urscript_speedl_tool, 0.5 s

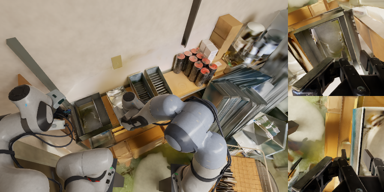R -81 1056 457, -4 100 6, -50 -7 86, 36. L -422 776 333, -2 99 15, -99 0 -13, 30. Camera 1117, 2 85 53, 100 -2 0

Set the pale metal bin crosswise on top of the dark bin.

speedl(in_tool([0.000, 0.000, 0.000, 0.00, 0.00, 0.00]), a=5) # right
rq_move(151) # right
speedl(in_tool([0.001, -0.001, 0.000, 0.00, -0.01, 0.00]), a=5) # left
rq_move(168) # left
